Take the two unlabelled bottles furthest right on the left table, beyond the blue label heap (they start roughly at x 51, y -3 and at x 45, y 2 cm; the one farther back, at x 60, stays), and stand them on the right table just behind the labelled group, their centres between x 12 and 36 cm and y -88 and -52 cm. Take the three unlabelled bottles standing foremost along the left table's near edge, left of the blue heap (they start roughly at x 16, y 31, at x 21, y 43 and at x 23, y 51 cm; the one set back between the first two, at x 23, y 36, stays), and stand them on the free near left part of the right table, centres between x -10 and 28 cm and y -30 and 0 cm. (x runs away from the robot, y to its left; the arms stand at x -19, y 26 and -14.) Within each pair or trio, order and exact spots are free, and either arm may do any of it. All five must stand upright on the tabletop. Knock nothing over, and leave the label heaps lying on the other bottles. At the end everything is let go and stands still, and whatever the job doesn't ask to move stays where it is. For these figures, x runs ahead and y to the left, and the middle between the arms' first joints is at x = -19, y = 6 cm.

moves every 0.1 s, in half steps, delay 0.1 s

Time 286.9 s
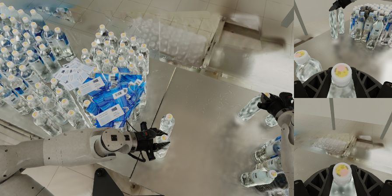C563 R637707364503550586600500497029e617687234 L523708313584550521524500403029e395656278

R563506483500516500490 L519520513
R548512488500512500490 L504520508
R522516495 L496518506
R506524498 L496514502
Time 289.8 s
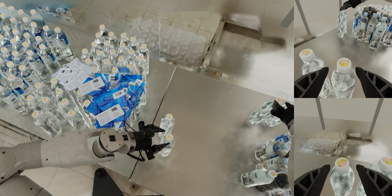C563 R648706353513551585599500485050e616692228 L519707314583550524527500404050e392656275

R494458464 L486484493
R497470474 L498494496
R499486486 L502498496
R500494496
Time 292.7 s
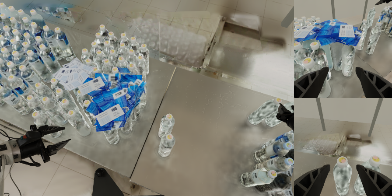C563 R647698346513550586599500485050e615695224 L419699314572550548555501416050e381698212

L376510542498480500500
L376510540498480498500
L374512540498482498500
L385512535498484500500
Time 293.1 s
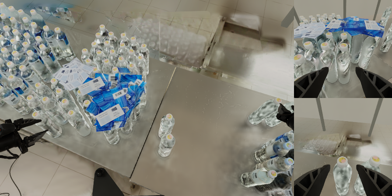C563 R647698346513550586599500485050e615695224 L394700323566550557565501424050e379694217

L397512531498484500500
L425510521500488500500
L447508514500490498500
L472506507
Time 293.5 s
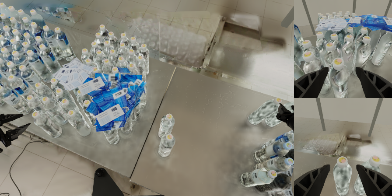C563 R647698346513550586599500485050e615695224 L375701329560550563572500431050e377690222

L488504503
hold
hold
hold
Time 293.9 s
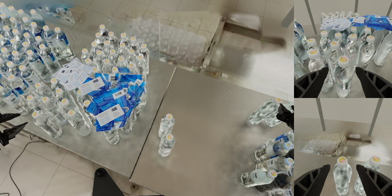C563 R647698346513550586599500485050e615695224 L374702329559550563573500432050e376689223

L506512506
L515522511
L525532521
L529540527
L535538530
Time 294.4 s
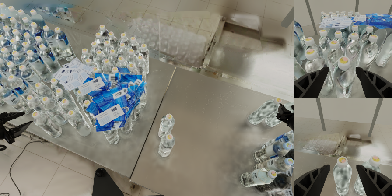C563 R647698346513550586599500485050e615695224 L377706333559549564573500432050e376689223

L537534532
L531528527
L525522521
L512512509498502502460
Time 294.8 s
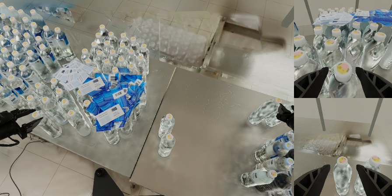C563 R647698346513550586599500485050e615695224 L383712339559549564573500432050e376688225

L506506502498502502460
L500504500500500500464
L500502500500500500472
L500502498500500500472
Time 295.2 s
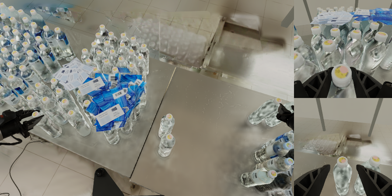C563 R647698346513550586599500485050e615695224 L385713340560550563573500431028e376687226

L498504498500500500472
L498494498
L498484500
L500472500
L502460502
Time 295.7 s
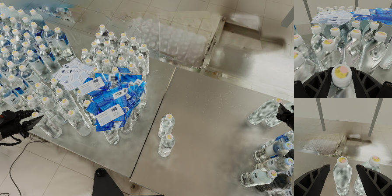C563 R647698346513550586599500485050e615695224 L384712339559551562573499432028e376687226

L502466504
L502482504
L502490502
L502490502
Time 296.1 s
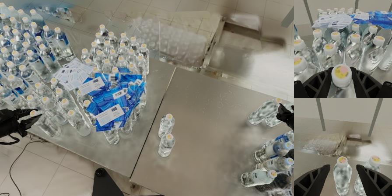C563 R647698346513550586599500485050e615695224 L384709339559551563573499431028e376687226

L502490502
L502490502
L502490502
L502492502
L502494502
hold
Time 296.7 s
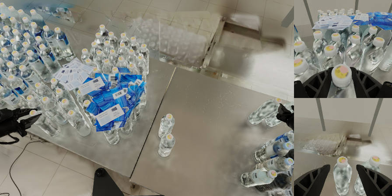C563 R647698346513550586599500485050e615695224 L384708340559550563573500431028e376687226

hold
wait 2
L516500491500504500490
L531500481500506500490
L555502466498512500490
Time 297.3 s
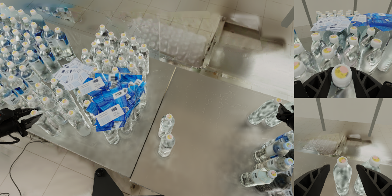C563 R647698346513550586599500485050e615695224 L387707339561550562571500430028e376688225

L572502457500516500490
L590502446500520500490
L599506439498522500490
L607504439498522502490
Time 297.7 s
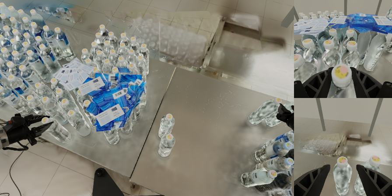C563 R647698346513550586599500485050e615695224 L402707329568549554562500422028e378693219

L607504439500520502490
L608504443500520500490
L610506445498520500490
L612504449498518500490
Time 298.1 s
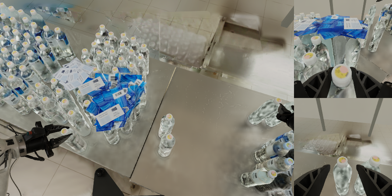C563 R647698346513550586599500485050e615695224 L427707316576550542549501413028e380697213

L612506449498516500490
L614506453498516500490
L614504455500518500490
L616504461500520500490
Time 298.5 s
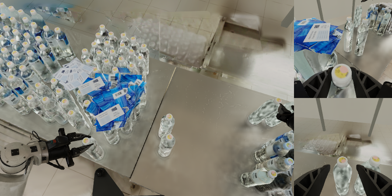C563 R647698346513550586599500485050e615695224 L447707308580550535540501408028e381698213

L619506467498522500490
L619506477498524502490
L617506483498526502490
L618506487498526500490
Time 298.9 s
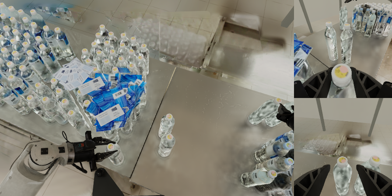C563 R647698346513550586599500485050e615695224 L472707303584550521524501403028e377690224

L616506487498524500490
L613506485500520502490
L611508481500516502490
L611508473498514500490
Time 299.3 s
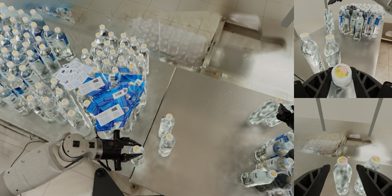C563 R647698346513550586599500485050e615695224 L497707300586550508508501400029e378667249

L611506469498512500490
L599506472500510500490
L589506478500508500490
L565512487500506500490
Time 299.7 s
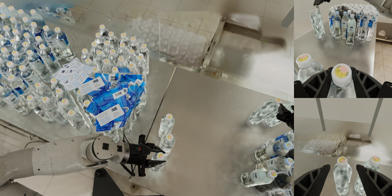C563 R647698346513550586599500485050e615695224 L519708294587550500500500400029e390653270

L546514492
L520518501
L506520504
L498520508
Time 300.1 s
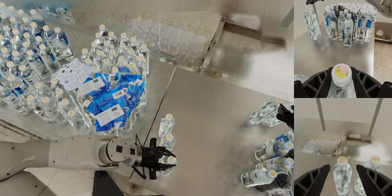C563 R647698346513550586599500485050e615695224 L527711291587550497497500400029e399651279

L498514506
L498506506
L498506506
L498506506
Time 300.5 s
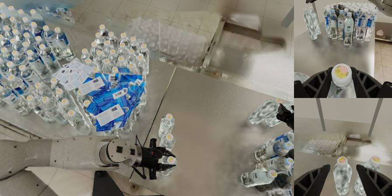C563 R647698346513550586599500485050e615695224 L528712291587550497497500400029e399651280

L498504506
L498504506
L498506506
L498504504
L496504504
L496504502
L498504502
L498504502
L498504502500500502523
L498504500500500502523
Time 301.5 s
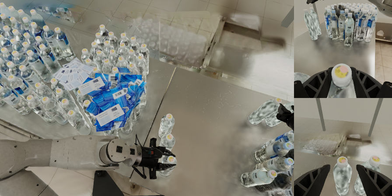C563 R647698346513550586599500485050e615695224 L527712292587549498498500400030e399652280

L498502498500500502519
L500500496
L502500496
hold
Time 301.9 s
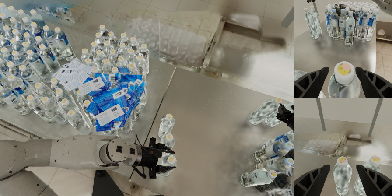C563 R647698346513550586599500485050e615695224 L527713292586550498498500400050e399652280

hold
L490490498
L480480499
L466466504
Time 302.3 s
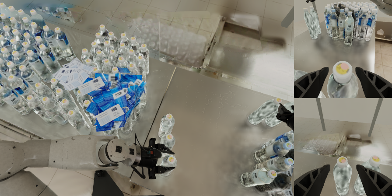C563 R647698346513550586599500485050e615695224 L526712292586550498498500400050e397652278

L456458502
L452454504
L452456502
L462464502
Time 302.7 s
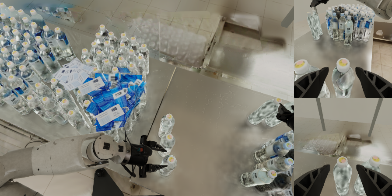C563 R647698346513550586599500485050e615695224 L517704292586550498497500400050e389653268

L472474501
L486488501
L496496502
hold
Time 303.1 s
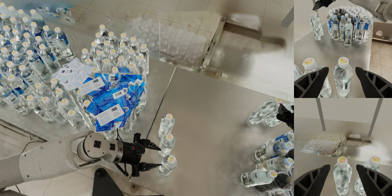C563 R647698346513550586599500485050e615695224 L512699292586550498498500400050e385655262

hold
hold
hold
hold
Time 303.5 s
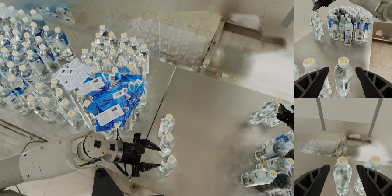C563 R647698346513550586599500485050e615695224 L512699292586550498498500400050e385655262

hold
hold
hold
hold
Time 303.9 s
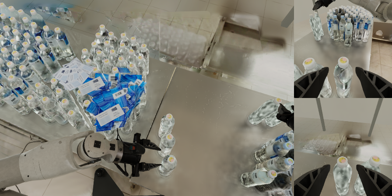C563 R647698346513550586599500485050e615695224 L512699292586550498498500400050e385654262

hold
hold
hold
hold
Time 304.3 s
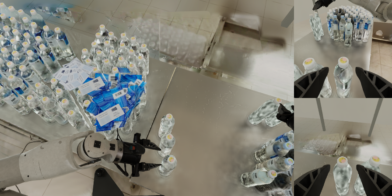C563 R647698346513550586599500485050e615695224 L512699292586550498498500400050e385655262

done
